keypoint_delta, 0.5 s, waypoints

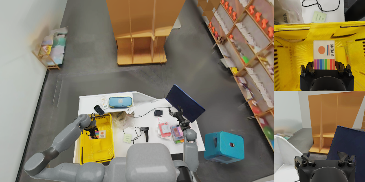R 319 1206 485, -28 29 92, 96 2 28, 89. L -369 1259 237, 15 98 -15, 8 -17 -98, 70. Camera 1488, -1 88 47, 100 2 0

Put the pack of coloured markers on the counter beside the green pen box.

L584417494535496537553482457
